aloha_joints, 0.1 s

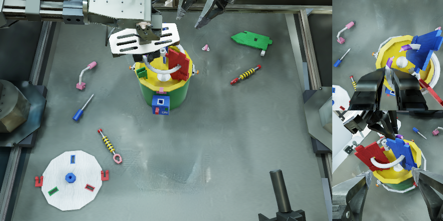R joints -47 21 -4 65 89 -87, 175 -34 229, -71 57 -41, 70 62 -34, 63. L joints 5 12 -4 15 85 -103, 85 73 188, 26 7 -96, 27 -96 0, 9. Camera -374 3 836, 44 2 -90, 3 -100 -1
[0.086, 0.202, -0.065, 0.264, 1.482, -1.795, 0.14, -0.825, 0.374, -0.076, 1.129, 1.550, -1.517, 0.99]

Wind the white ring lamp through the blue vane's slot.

[0.079, 0.232, -0.106, 0.245, 1.536, -1.929, 0.00, -0.825, 0.374, -0.076, 1.129, 1.550, -1.517, 0.99]
